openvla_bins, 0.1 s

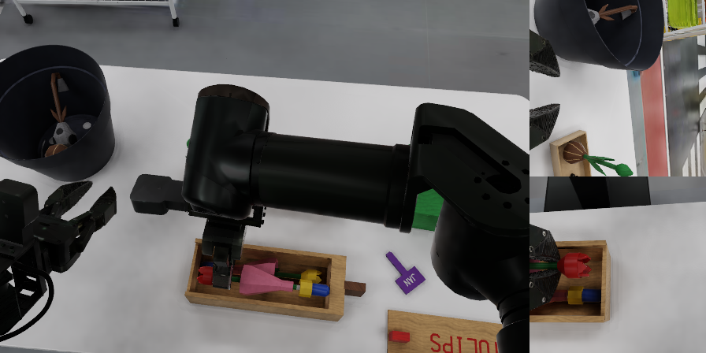R -65 165 761, -8 67 74, 14 -73 67, 8. L -276 22 776, 22 -51 83, 97 24 -11, 33. Camera 831, 0 -43 -90

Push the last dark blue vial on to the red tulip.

128 131 132 127 128 127 10 128 128 128 128 128 128 92
